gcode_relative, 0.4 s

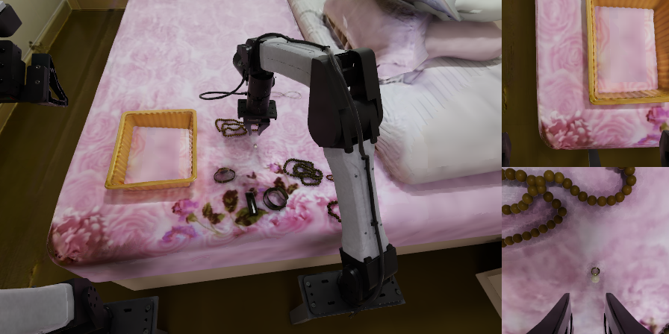R 436 -106 60, 3 0 -100, -10 -99 0, 23. L 273 288 313, 46 -2 -89, -2 -100 2, 98. Camera -68 14 569, 59 -14 -80, -14 -99 7

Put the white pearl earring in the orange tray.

T1 G91 G1 X0.1 Y0.2 Z-0.2 A0.0 B-0.2 C0.0 S23.0
T2 G91 G1 X0.0 Y0.0 Z0.0 A0.0 B0.0 C0.0 S98.2
